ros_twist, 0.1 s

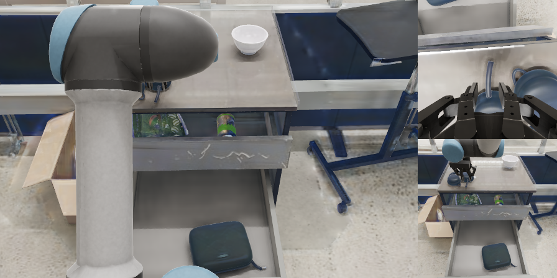R 773 104 54, 20 -2 -98, 9 100 0, 32. Camera -283 -12 829, 72 -3 -69, -4 -100 0

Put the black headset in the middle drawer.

twist: {linear: {x: 0.010, y: -0.004, z: -0.067}, angular: {x: 0.00, y: 0.00, z: 0.00}}
gripper: {position: 0.032}
